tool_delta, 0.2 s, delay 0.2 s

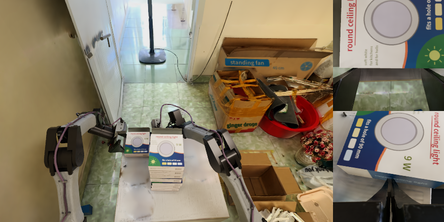R -68 815 485, -93 32 -20, -20 4 98, 0. L -208 809 482, 81 59 1, 3 -1 -100, 86. Camera 835, 1 75 66, 100 -2 0

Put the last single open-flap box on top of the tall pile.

R532496498502502497500 L533503492499505501501
